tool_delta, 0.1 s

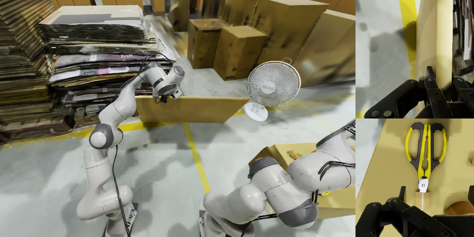R 809 650 247, 0 100 0, -43 0 90, 87. L -99 664 786, -35 86 36, -2 -40 92, 19. Camera 1152, 2 75 67, 100 -3 0

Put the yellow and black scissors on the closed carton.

R501499500500500501501 L500497500499500500481
